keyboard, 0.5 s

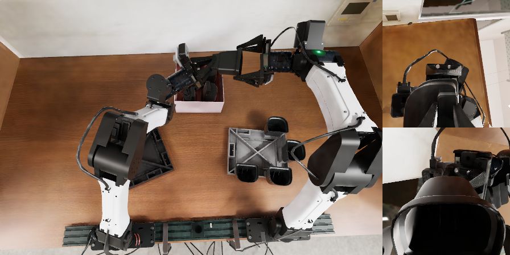R 134 495 401, -96 20 17, -13 23 -97, 89. L 65 508 420, 87 -31 39, -27 -95 -16, 11. Camera 794, -1 93 37, 100 1 0

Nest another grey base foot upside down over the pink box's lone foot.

R> d26 r2 s6 i4 l5 z6 L> a29 r13 w9 k1 q7 j4 x11
